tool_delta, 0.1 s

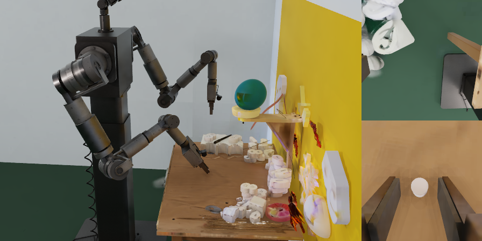R 116 875 1759, 62 79 5, 7 0 -100, 27. L 170 755 2242, 1 100 -4, -12 -4 -99, 80. Camera 896, 0 34 94, 100 0 0

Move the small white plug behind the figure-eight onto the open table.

R507500478500500500499 L500500500500500500500
